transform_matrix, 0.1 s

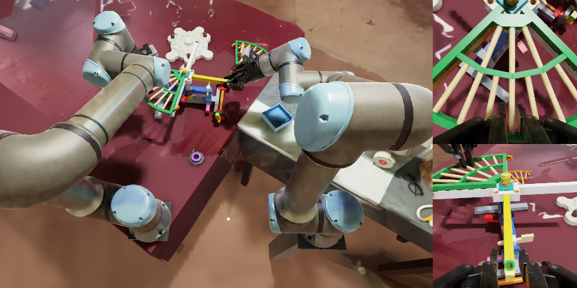R 496 35 184, 16 74 -65, 98 -21 0, 29. L 445 327 196, 10 -12 -99, -84 -55 -2, 17. Camera -198 44 975, 47 3 -88, 3 -100 -1
right matrix: 0.143 0.977 0.159 0.496 0.637 -0.214 0.741 0.035 0.758 -0.005 -0.653 0.184; gripper: 0.029
left matrix: 0.537 -0.838 0.097 0.445 -0.830 -0.545 -0.117 0.327 0.151 -0.018 -0.988 0.196; gripper: 0.017

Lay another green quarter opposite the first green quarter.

right matrix: 0.140 0.977 0.160 0.495 0.637 -0.213 0.741 0.029 0.758 -0.002 -0.652 0.196
left matrix: 0.515 -0.837 0.186 0.445 -0.803 -0.547 -0.238 0.326 0.300 -0.026 -0.953 0.196
